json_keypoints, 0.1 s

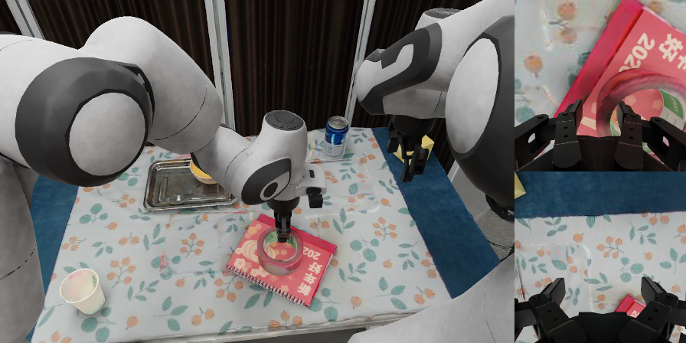R 456 -347 208, 0 0 -100, -100 -4 0, 85. L 412 -93 52, 0 0 -100, -100 1 0, 40. Camera -125 -39 804, 70 0 -72, -3 -100 -3
{"right": {"points": [456.2, -347.8, 328.3, 508.0, -345.3, 208.1, 403.4, -349.6, 208.5]}, "left": {"points": [411.4, -92.7, 172.1, 381.9, -92.2, 52.0, 441.9, -93.0, 52.3]}}

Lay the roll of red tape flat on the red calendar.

{"right": {"points": [456.1, -347.8, 328.3, 508.1, -345.3, 208.1, 403.3, -349.6, 208.4]}, "left": {"points": [409.3, -91.8, 172.7, 379.9, -91.2, 52.6, 439.7, -92.0, 52.8]}}
